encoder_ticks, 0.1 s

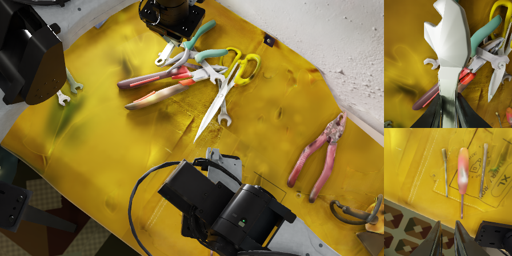R joints 70 75 58 -70 6 58, 90 -112 129, 12 3 -99, 21 -98 0, 17. L joints -31 135 129 -80 8 -21, 396 48 110, -1 -15 -99, -18 -97 15, 17. Camera 2 -3 845, 30 -5 -95, 30 -94 14
2847,2896,2712,1250,2118,2709,17,1697,3578,3518,1135,2137,1811,17

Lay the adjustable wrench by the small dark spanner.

2847,2896,2712,1250,2118,2709,18,1702,3561,3521,1142,2139,1809,0
